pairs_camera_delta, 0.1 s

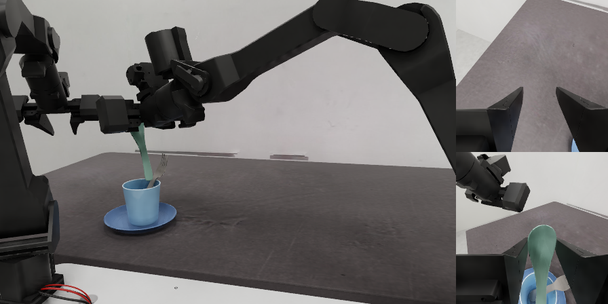R -187 -60 635, -64 16 75, 74 -12 66, 31. L -379 -49 725, -15 61 78, 97 -5 23, 44. Camera 289, 0 -98 -21

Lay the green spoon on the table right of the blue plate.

R: position x=+3 y=-2 z=-4 rotation rx=+0.3 ry=+0.0 rz=-0.1 grip=-10 | L: position x=+0 y=+0 z=+0 grip=+1
